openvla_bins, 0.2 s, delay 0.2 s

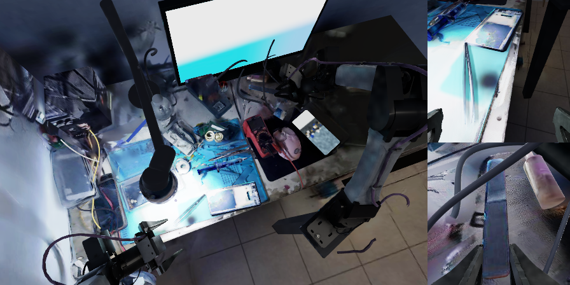R 238 -185 857, -73 4 69, 30 -88 37, 20. L -122 269 669, 79 -31 53, 53 79 -32, 88. Camera 762, 0 -37 -93

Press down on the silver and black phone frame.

128 128 128 127 128 128 93 128 128 128 128 128 128 255
